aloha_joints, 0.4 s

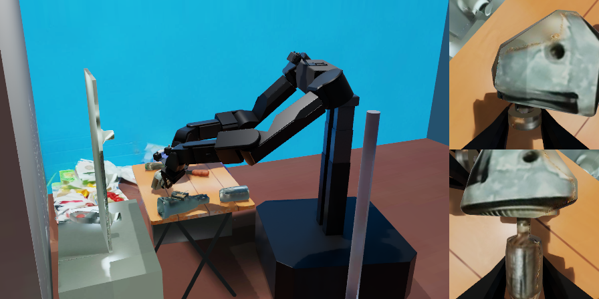R joints -46 5 29 -47 -23 35 60, 590 -52 39, 28 37 -89, 78 -62 -1, 37. L joints 58 -13 -66 43 63 -12 -56, 611 67 47, 23 -34 -91, -62 -77 13, 34. Camera 591 1778 817, -11 -93 -34, -99 12 0
[1.021, -0.228, -1.159, 0.749, 1.104, -0.215, -0.974, 0.34, -0.803, 0.085, 0.510, -0.817, -0.402, 0.611, 1.055, 0.37]

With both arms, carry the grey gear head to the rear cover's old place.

[1.036, -0.235, -1.152, 0.768, 1.109, -0.220, -0.970, 0.00, -0.808, 0.095, 0.495, -0.849, -0.411, 0.608, 1.050, 0.00]
